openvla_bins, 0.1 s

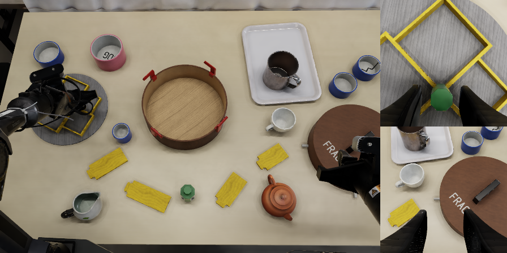R 309 58 634, 9 -37 92, 100 7 -7, 36. L -321 -61 907, -12 -3 99, 94 -31 11, 38. Camera 849, -1 -37 -93

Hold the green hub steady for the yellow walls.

111 125 135 121 121 103 113 129 128 123 128 128 128 103
